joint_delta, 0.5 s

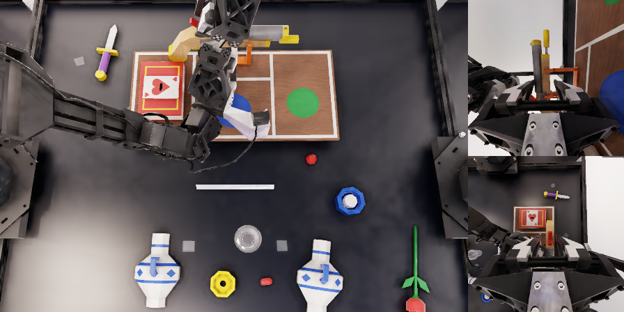R joints -32 24 -10 25 48 -45, 249 57 166, -2 58 -81, 100 2 -1, 36. L joints 7 36 21 112 75 -58, 247 5 115, 94 -34 -2, -1 3 -100, 50. Camera -131 -2 693, 27 1 -96, 0 -100 -1

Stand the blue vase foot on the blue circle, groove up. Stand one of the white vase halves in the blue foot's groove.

R545321647444554589525 L467489523474528483501
